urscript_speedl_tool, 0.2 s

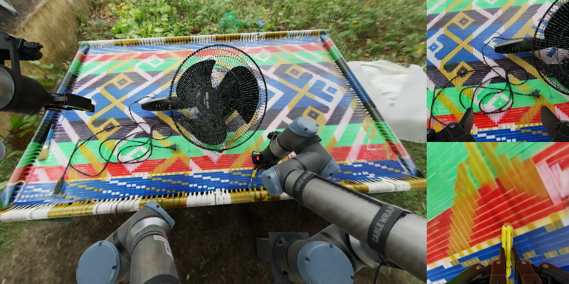R 200 719 254, -27 96 -10, 88 21 -43, 12. L -370 342 290, 0 88 48, 100 1 -2, 88. Camera 754, 0 88 48, 100 0 0

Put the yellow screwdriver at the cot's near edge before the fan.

speedl(in_tool([0.002, -0.003, -0.005, 0.00, 0.00, 0.00]), a=5) # right
rq_move(255) # right
speedl(in_tool([0.000, 0.000, 0.000, 0.00, 0.00, 0.00]), a=5) # left
rq_move(0) # left
